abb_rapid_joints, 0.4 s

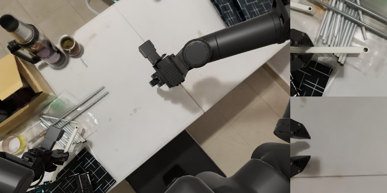R joints -96 -67 120 -125 -141 20 -59, 352 -236 114, 17 -1 -98, 0 -100 1, 36. L joints -89 59 -107 -117 70 73 -6, 350 280 77, 1 -1 -100, -88 -48 0, 14. Camera 224 -62 872, 13 -10 -99, -62 -78 0
T_ROB_R: MoveAbsJ [-95.7,-67.2,120.2,-124.8,-141.3,20.2,-59.0], vmax, fine, tool0;
T_ROB_R: g_MoveTo 36.0;
T_ROB_L: MoveAbsJ [-88.9,59.2,-106.5,-117.0,70.1,72.9,-5.9], vmax, fine, tool0;
T_ROB_L: g_MoveTo 13.6;

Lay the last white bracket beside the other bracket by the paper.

T_ROB_R: g_MoveTo 36.3;
T_ROB_L: MoveAbsJ [-98.3,67.4,-121.1,-118.5,42.2,61.6,-30.5], vmax, fine, tool0;
T_ROB_L: g_MoveTo 0.0;
